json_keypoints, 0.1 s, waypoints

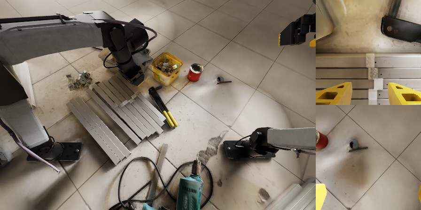R 267 -448 317, 49 -2 -87, -3 -100 1, 94. L 281 83 125, 12 -14 -98, -73 -68 1, 36. Camera -77 -4 552, 47 -2 -88, -1 -100 2
{"right": {"points": [208.3, -445.0, 421.8, 268.5, -390.6, 316.6, 265.6, -504.6, 317.8]}, "left": {"points": [267.0, 99.6, 242.4, 260.9, 63.6, 124.8, 302.1, 101.6, 124.3]}}

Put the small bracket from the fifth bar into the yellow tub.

{"right": {"points": [208.3, -444.9, 421.9, 268.6, -390.5, 316.8, 265.6, -504.5, 317.9]}, "left": {"points": [247.4, 123.5, 243.7, 239.6, 89.8, 125.4, 280.5, 128.9, 125.1]}}
